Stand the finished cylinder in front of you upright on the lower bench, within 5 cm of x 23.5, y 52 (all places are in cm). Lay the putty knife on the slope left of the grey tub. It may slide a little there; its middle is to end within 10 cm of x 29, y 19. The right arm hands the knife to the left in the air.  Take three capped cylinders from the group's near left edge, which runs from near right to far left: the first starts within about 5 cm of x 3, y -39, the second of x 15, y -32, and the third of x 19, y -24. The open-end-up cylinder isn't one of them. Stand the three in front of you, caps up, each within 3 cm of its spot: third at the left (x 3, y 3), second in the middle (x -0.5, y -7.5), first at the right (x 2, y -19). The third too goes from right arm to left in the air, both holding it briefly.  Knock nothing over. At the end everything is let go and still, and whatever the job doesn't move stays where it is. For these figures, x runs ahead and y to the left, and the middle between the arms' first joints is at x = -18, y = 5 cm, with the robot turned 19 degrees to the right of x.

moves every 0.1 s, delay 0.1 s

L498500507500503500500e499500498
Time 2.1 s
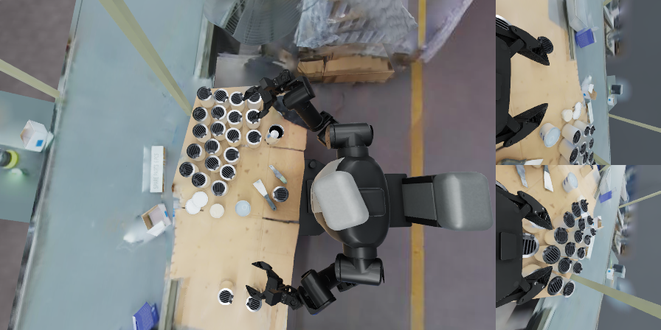C582 R494785351427560467460501591093e595777319 L495784160421557522528501596093e613775169

L492499527499511501500e496500494
L488498553498521502500e492499488
L491500579497530502500e489498483
L502506596496538502500e487497479
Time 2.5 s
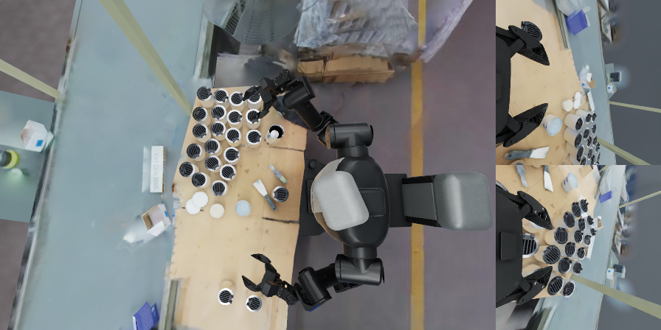C582 R494785351427560467460501591093e595777319 L492784175426556537547504588093e611775165

L519514606495544500500e485496476
L539523604493546497500e484494475
L558530596493547496500e484493475
L573535579493545495500e488491476
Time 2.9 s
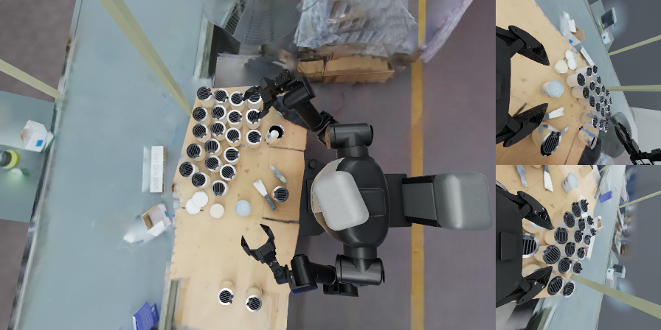C582 R494785351427560467460501591093e595777319 L502789215460561568589509544093e605773156

L579537557492540493500e490491478
L575533538493535493500e490492482
L560526522495527495500e493493486
L537517509496516497500e496495491
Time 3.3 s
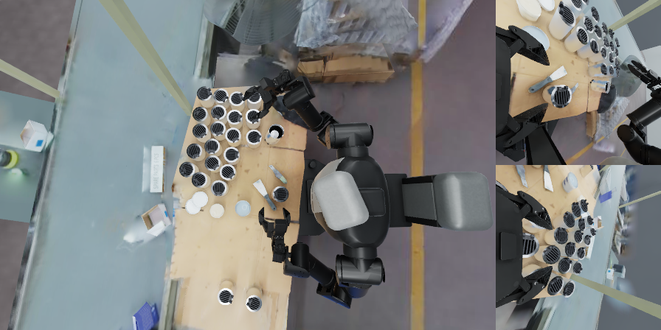C582 R494785351427560467460501591093e595777319 L532802236504569572600502492093e602770149

L516507503498506498500e498498496
L503501501
hold
hold
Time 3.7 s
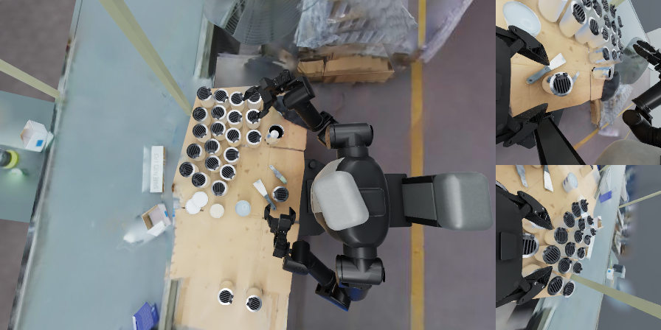C582 R494785351427560467460501591093e595777319 L539805238513571570598500482093e601769147

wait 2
L501506506
L502512513
L503516519
L504517520
L504518520
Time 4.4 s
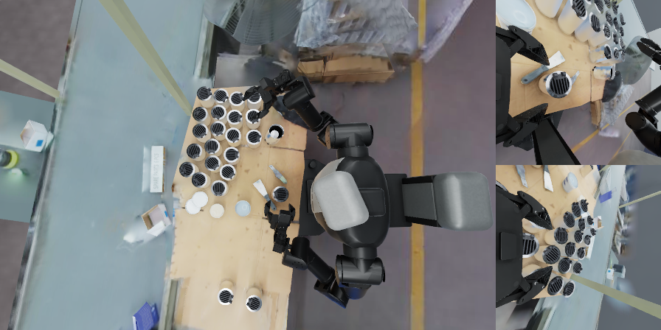C582 R494785351427560467460501591093e595777319 L539810243513571569598500482093e600771149

L504519520
L504518520
L504518519
L503514516
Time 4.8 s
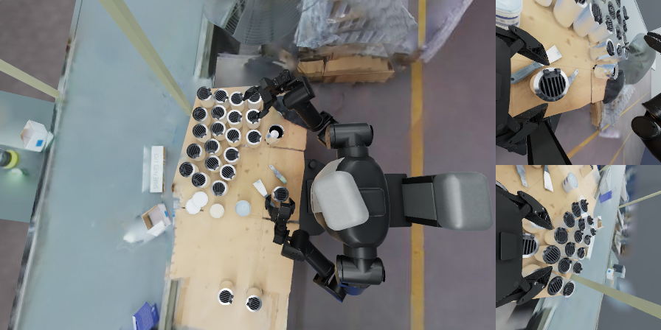C582 R494785351427560467460501591093e595777319 L541818250513571570598500482093e600773154

L502510512
L500505507500500501476
L499502503500500501476
L499500502500500500480
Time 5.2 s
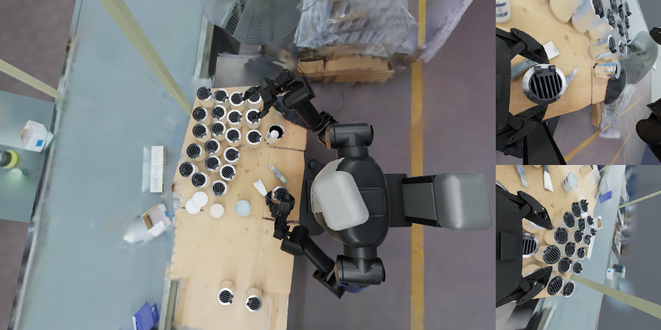C582 R494785351427560467460501591093e595777319 L542822254513571569598500482086e600774156

L499500501500500500488
L496493494500500500487
L493486486500500500487
L487476476
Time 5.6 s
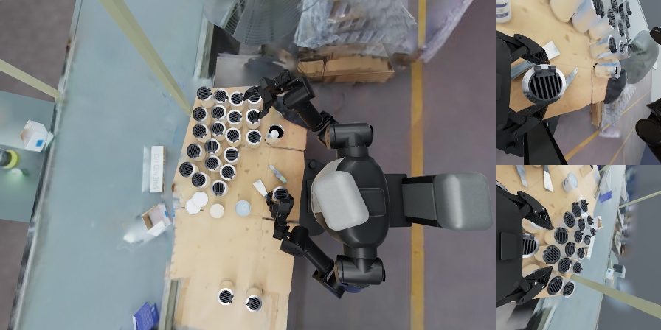C582 R494785351427560467460501591093e595777319 L541821252514571569598499482082e599774155

L483470470
L480467467
L480467467
L480468467
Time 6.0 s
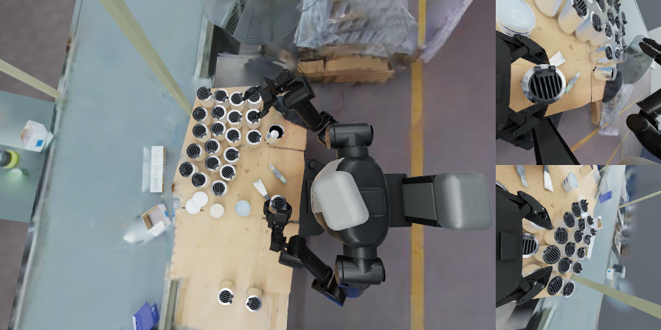C582 R494785351427560467460501591093e595777319 L536810241514571569598498482082e597771150

L481468466
L483473472
L486479478e490487481
L492488489e494490485
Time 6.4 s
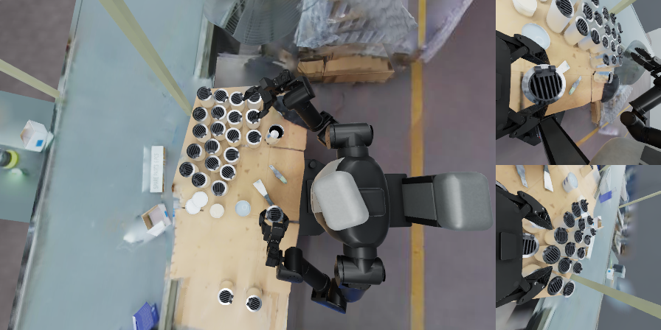C582 R494785351427560467460501591093e595777319 L530799229514570570598498482082e594768144

L495495494
L499498500
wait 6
L498502497501498500490e504500500
L493511489502494498490e511499499
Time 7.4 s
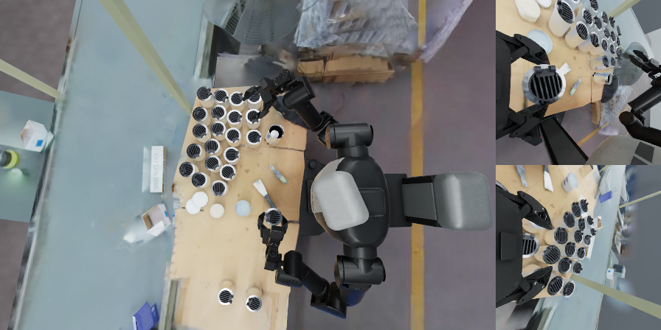C582 R494785351427560467460501591093e595777319 L529797227513571570598500482082e593766141

L487524475502489495490e519497499
L482535460503483493490e526495498
L481542443504477492490e534492497
L484549423504471492490e541488497
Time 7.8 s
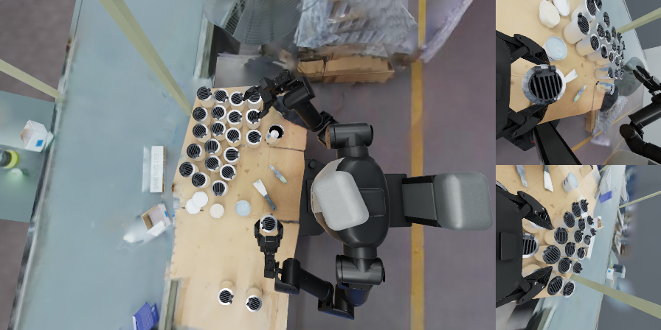C582 R494785351427560467460501591093e595777319 L522806216504567574600494500082e601764140

L490551404502467493490e544484497
L500550385500464493490e544479496
L510543370498461495490e543475496
L522533359496461498490e541472497
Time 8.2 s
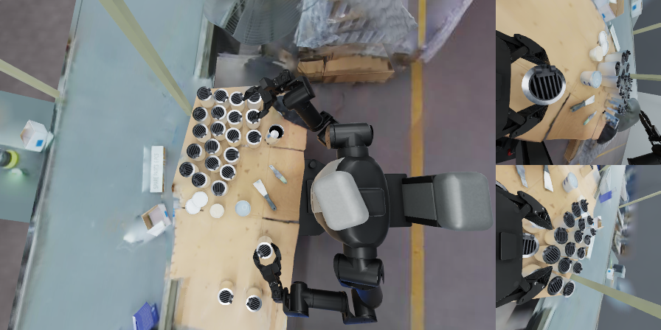C582 R494785351427560467460501591093e595777319 L518824177474564572589486544082e617757139

L534520357493463500490e538471497
L541508363491466501490e532471498
L543497381490471501490e526474498
L538492408491478501490e519479499
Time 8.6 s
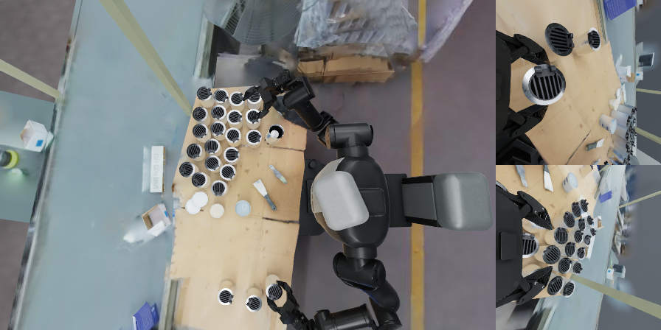C582 R494785351427560467460501591093e595777319 L529830123443569544556494582082e630747137

L525492444494487501490e511487499
L512497477498495500490e504494499
L504499495
hold
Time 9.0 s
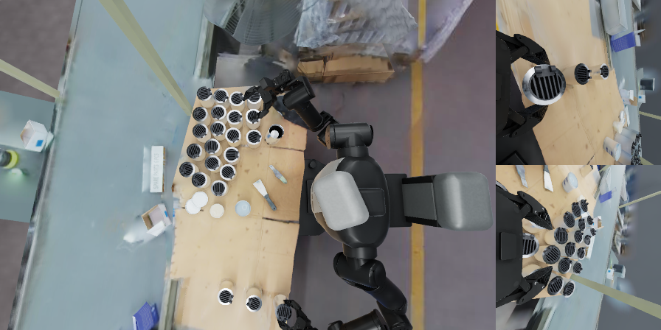C582 R494785351427560467460501591093e595777319 L537828104436571530542500591082e634742137

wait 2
L493505495
L486509491
L479512489
L478514489
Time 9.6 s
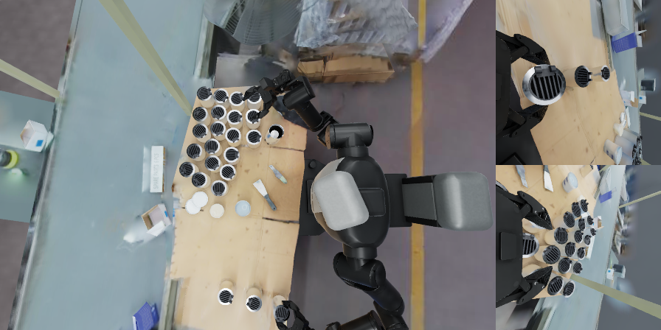C582 R494785351427560467460501591093e595777319 L534830101436571530542500591082e631744135

L482518492
L487521495
L494519498
L498514500
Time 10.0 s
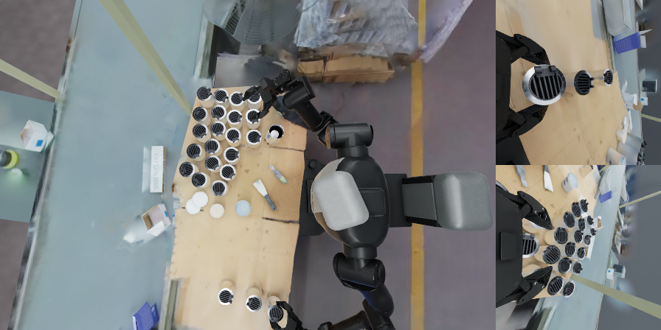C582 R494785351427560467460501591093e595777319 L528837098436571530542500591082e623748133

L500507500500500500514
L500503500500500500511
L499502500500500500509
L501503500500500499505
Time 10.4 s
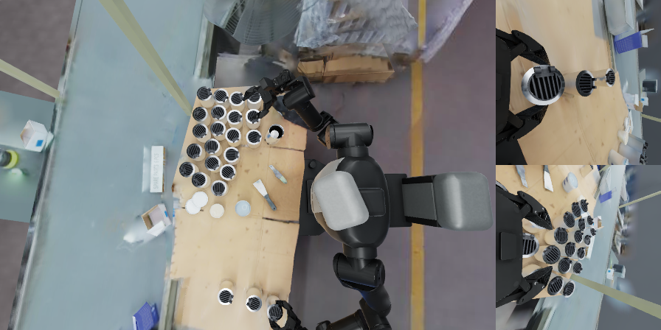C582 R494785351427560467460501591093e595777319 L527839098436570530542500591089e621750133

L505495499
L508486498
L513475494
L516468493
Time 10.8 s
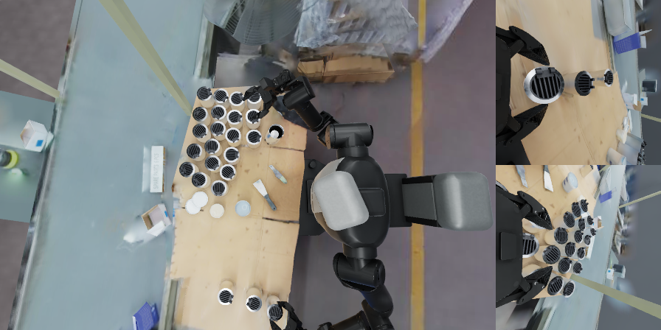C582 R494785351427560467460501591093e595777319 L528835098436570530543500590092e623747132

L518465492
L518465492
L516471493
L513478494
